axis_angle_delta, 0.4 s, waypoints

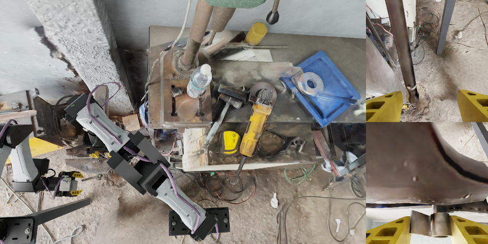R 232 19 -12, -48 1 -88, 5 -100 -4, 34. L 131 171 -293, -3 -81 -59, -100 1 4, 52. Camera 140 -150 807, 25 -13 -96, -3 -99 13

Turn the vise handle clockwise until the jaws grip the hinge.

right position: 0.0 0.0 0.0; gripper: 0.0
left position: 1.7 -0.3 -0.2; rotation: -0.16 -0.89 0.42 2.9; gripper: 3.4
